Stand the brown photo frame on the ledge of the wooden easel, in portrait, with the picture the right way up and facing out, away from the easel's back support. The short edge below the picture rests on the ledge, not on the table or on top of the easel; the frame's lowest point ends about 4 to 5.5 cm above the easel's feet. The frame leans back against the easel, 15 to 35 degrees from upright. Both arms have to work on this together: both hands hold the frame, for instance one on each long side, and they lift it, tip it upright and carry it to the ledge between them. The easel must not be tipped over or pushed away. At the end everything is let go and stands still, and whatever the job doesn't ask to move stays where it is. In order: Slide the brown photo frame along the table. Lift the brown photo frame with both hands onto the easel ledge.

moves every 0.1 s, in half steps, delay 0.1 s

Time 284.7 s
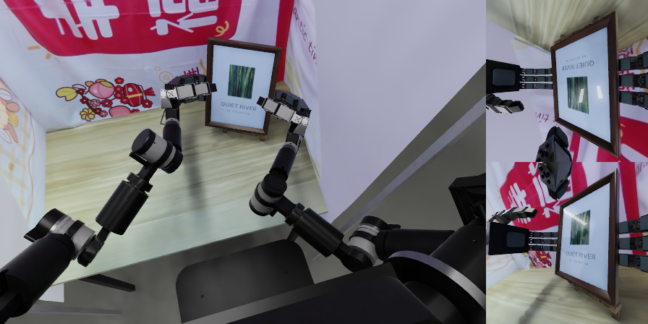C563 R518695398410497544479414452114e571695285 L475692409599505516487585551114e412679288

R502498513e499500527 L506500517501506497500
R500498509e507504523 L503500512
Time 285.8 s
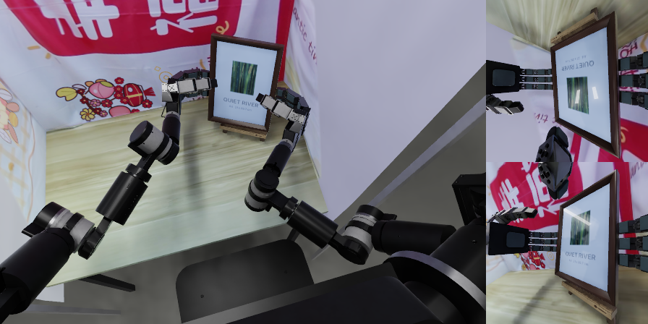C563 R518697402413498549475416453114e569694291 L476695415599503511491585552114e414676290

R495514504e503502516 L501516506
R496516497e509506514 L499518498
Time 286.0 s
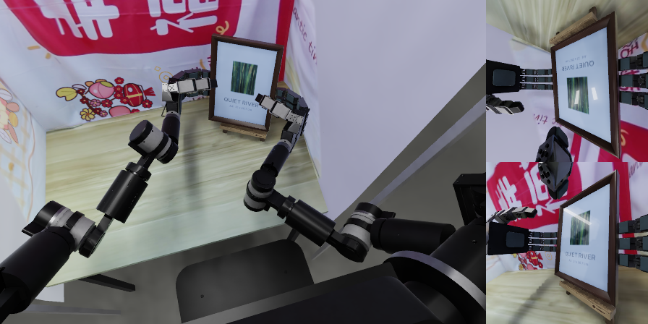C563 R518699402413498549475416452114e569694292 L476697416599503511492585552114e414675291

R497516495 L499516494
R500510496 L500510496
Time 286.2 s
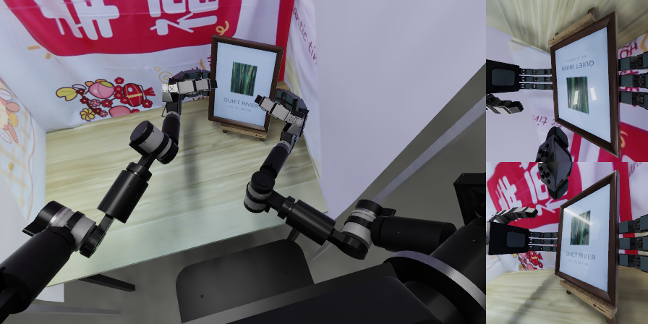C563 R518700402413497549475416452114e570695293 L476697416599503511492584553114e414676290

R502504499 L497504499
R510502498 L490500502
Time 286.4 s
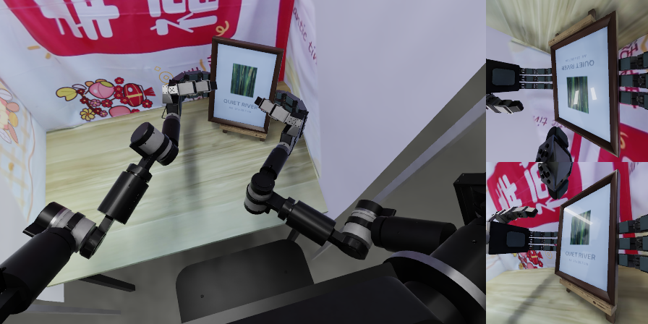C563 R518701401413498549475416452114e570695293 L476698415599503511492585553114e414676290

R515500495 L483500506
R517500494 L478500506
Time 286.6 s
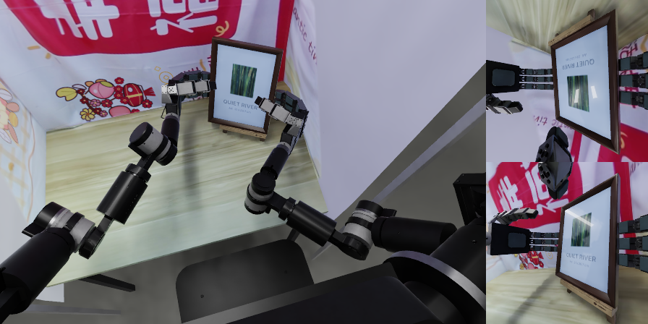C563 R518699401413497549476416451114e571696292 L475698415599502510493585553114e413676290

R520502495 L477500507
R514502498 L482500504
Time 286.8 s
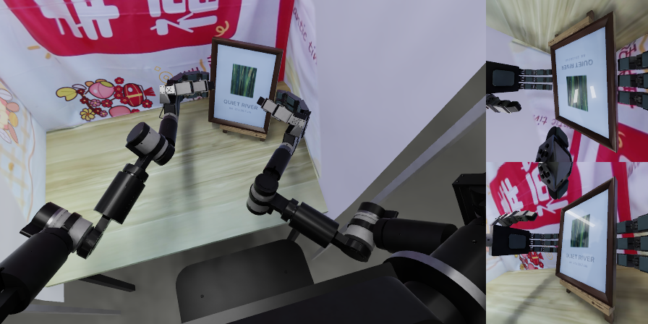C563 R520700400413497549476416451114e573696291 L473698416599502510493585553114e412676290

R510500498e513506509 L488500503
R505500497e510504511 L495502503
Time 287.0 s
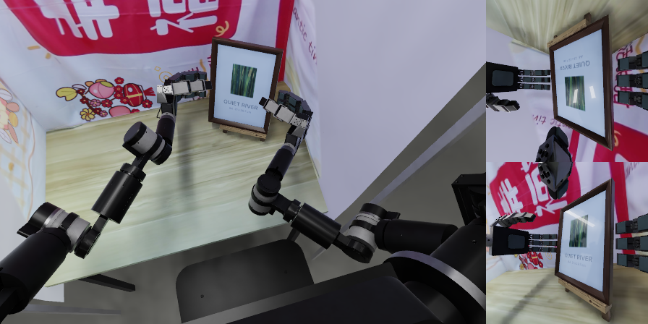C563 R521700400412497548476416451114e574697292 L472698416599502510493585553114e411676290

hold
hold
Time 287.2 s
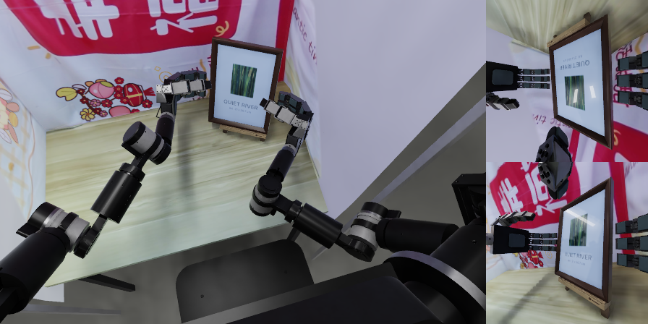C563 R521700400412497548476416452114e575698292 L471698416599502510493585553114e411676290

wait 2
R498498492 L496496491
R495494485 L494492483
